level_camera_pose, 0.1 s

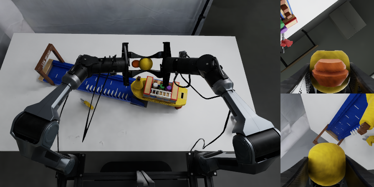R 54 579 368, -77 52 36, 2 60 -80, 45. L 22 584 370, 93 28 23, -2 -60 80, 46. Camera 851, 2 92 38, 100 -2 0
R514645342423552536502560420045 L505646342593528523498440580046

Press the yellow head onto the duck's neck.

R514645342423552536502560420000 L505646342593528523498440580059
